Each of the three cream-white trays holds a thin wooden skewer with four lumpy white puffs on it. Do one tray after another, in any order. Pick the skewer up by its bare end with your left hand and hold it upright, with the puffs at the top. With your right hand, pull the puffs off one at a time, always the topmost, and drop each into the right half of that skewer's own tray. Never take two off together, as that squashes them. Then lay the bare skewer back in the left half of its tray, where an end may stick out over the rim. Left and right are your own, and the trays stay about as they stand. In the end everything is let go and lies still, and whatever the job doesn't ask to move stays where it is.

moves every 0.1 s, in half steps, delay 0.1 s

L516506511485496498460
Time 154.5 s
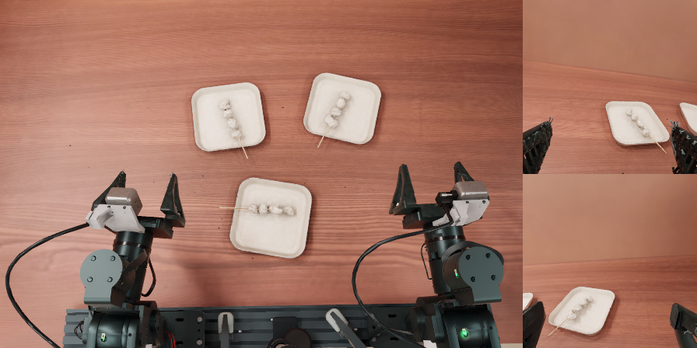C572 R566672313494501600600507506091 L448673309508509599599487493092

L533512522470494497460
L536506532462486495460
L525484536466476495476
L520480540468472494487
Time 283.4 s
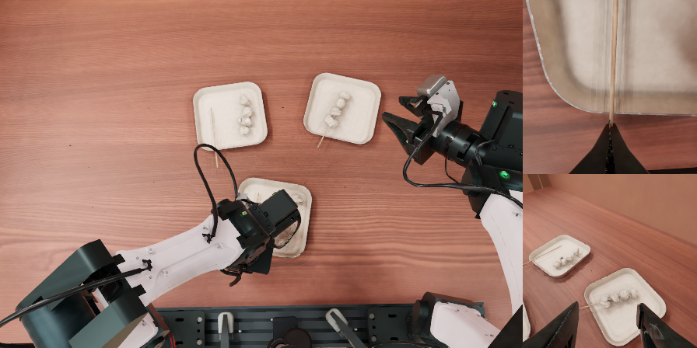C572 R553673340435537567571499570043 L488715284496600496598504481001

R505494497 L502496503
R505494497
R505494497
R505494497
R505496497
R505496497
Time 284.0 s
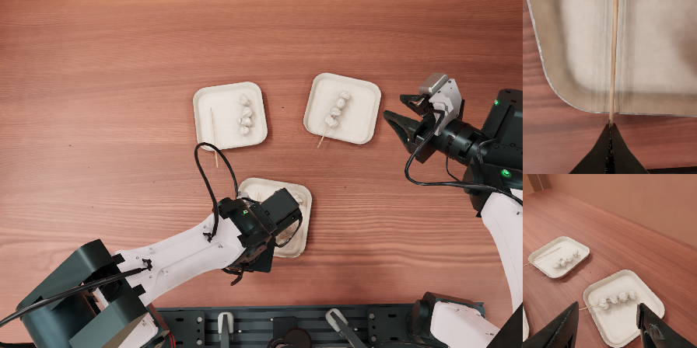C572 R554672340435536567571499570043 L488714284496600496598503482001

R502498496
R502498496
R502498496
R502498496
R503498498
R503498498
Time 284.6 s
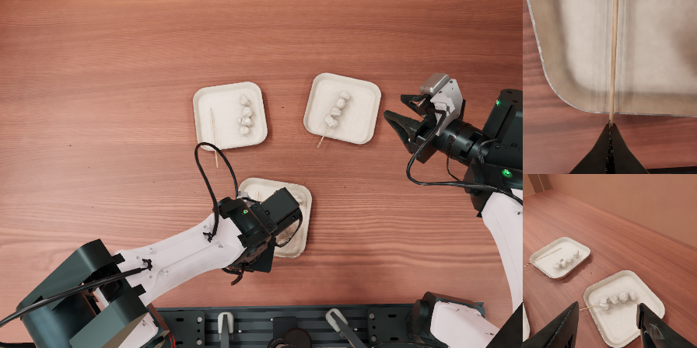C572 R554672340434536567571499570043 L488714284496600496598503482001

R502498496
hold
hold
hold
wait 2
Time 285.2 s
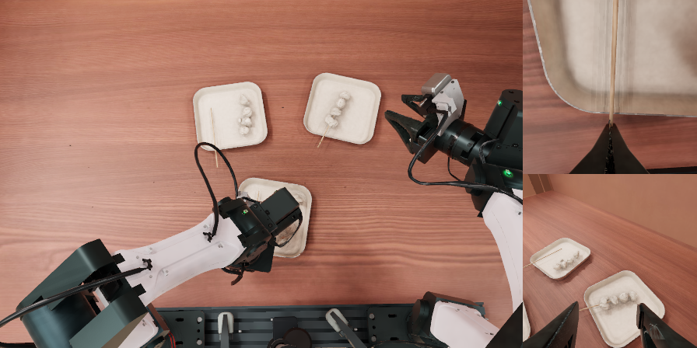C572 R554672340434535566571500570043 L488714284496600496598503482001

hold
hold
hold
L500500500500500500528
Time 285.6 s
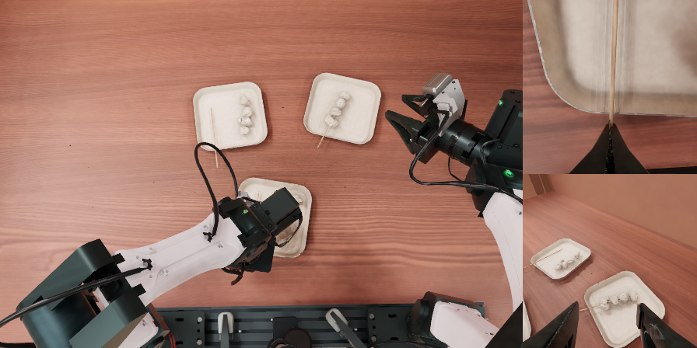C572 R554672340434535566571500571043 L488714284496600496598503482001

L500500500500500500528
L500500500500500500516
hold
hold
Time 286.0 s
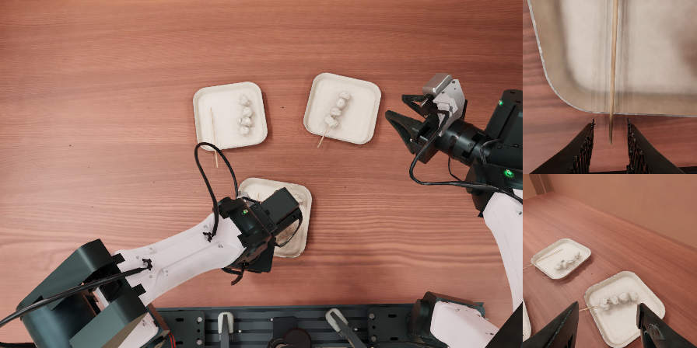C572 R554671340434535566571500571043 L488714284496600496598503482028

hold
L501466502
L500432504
L517418524504502495500
L532416541508504490500
L539442556508508490500
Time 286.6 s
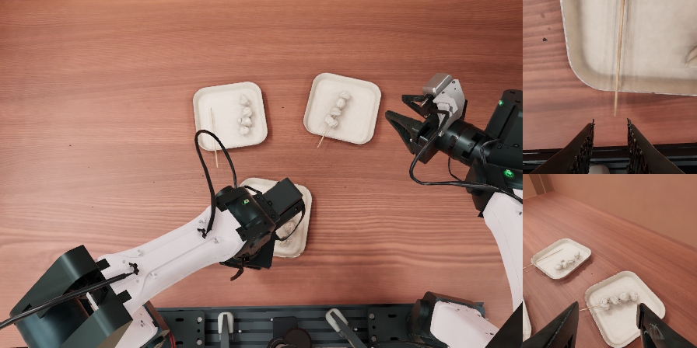C572 R554672340434535566571500571043 L489705286493600494598506483028

L541466562507512493500
L542488564503516498500
L539496563503518501500
L540496565504520500500
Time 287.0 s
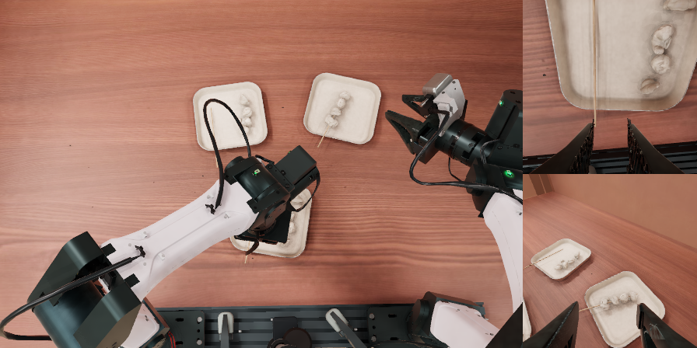C572 R554671340434535566571500571043 L496698296497600497598502481028

L538496566504520500500
L539496567506520501500
L538496568506518501500
L538496568507518500500
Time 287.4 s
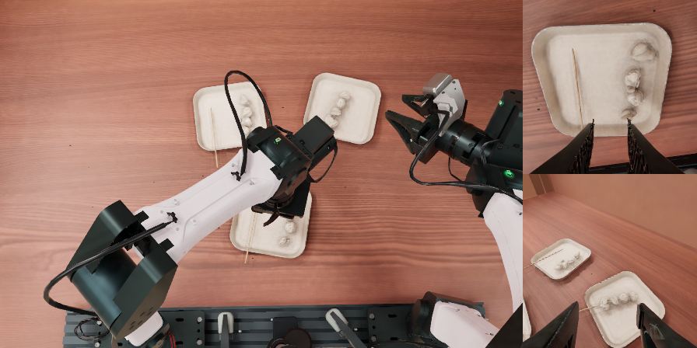C572 R554671340434535566571500571043 L504698308499600499597501476028

L538496568507518500500
L538496568506520501500
L538498568507520503500
L539500570507518503500
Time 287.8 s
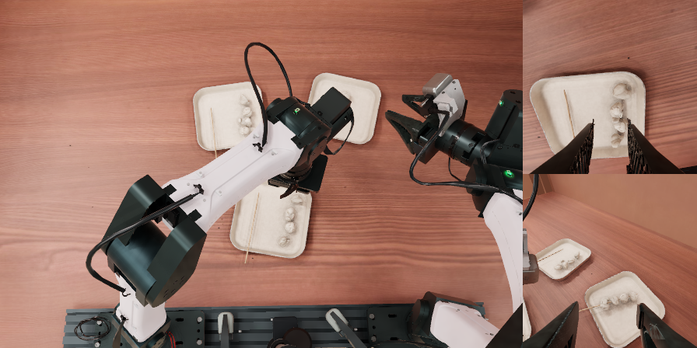C572 R554671340434535566571500571043 L512696319500600501595501470028

L539498570506518501500
L539500570506518501500
L539500570507518500500
L524502546506514501500
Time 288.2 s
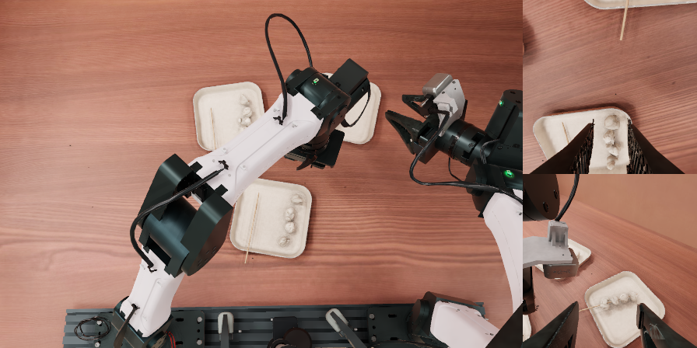C572 R554671340434535566571500571043 L520695332501600503593501464028

L518506536506514501500
L517510534504514502500
L517516534506514501500
L512522528505514504500
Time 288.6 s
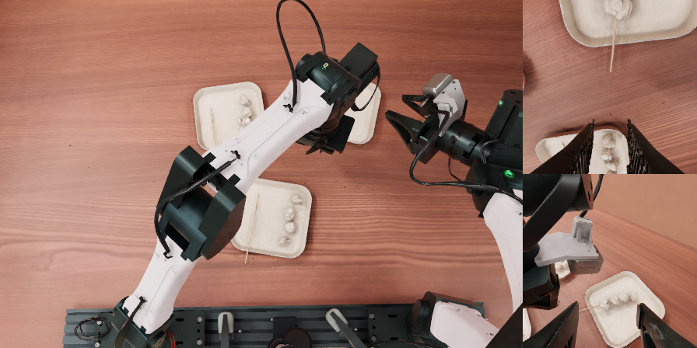C572 R554671340434535566571500571043 L524696337502600505592500460028

L508522521505514504500
L508524521505514504500
L506524517504514502500
L505526516504512502500
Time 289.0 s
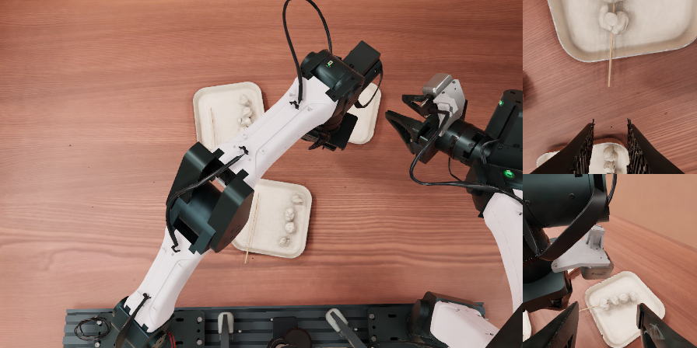C572 R554671340434535566571500571043 L525699340501600506590501457028

L505522516506512501500
L503522512504512502500
L501526509504510502500
L500530507502510503500
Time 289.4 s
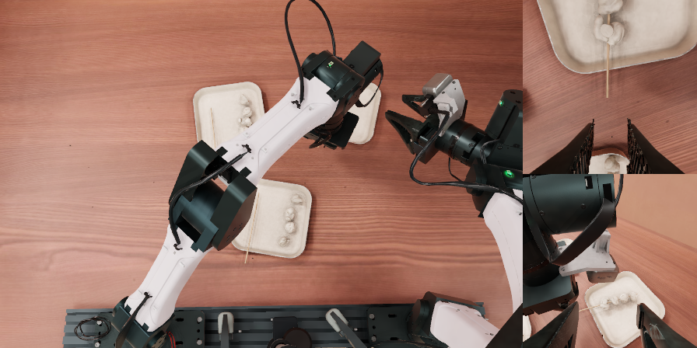C572 R554671340434535566571500571043 L527700342503600508589501454028

L495528503500510504500
L492528498499508506500
L491526496497506507500
L491524496497506507500
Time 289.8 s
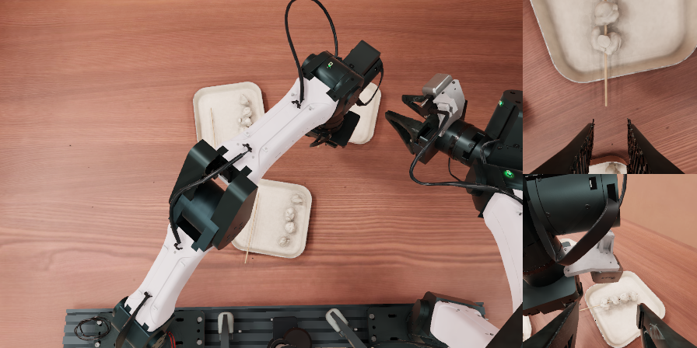C572 R554671340434535566571500571043 L528701343504599509588501452028

L492524495497506507500
L492522495499506506500
L492520495499506506500
L492518495499506506500
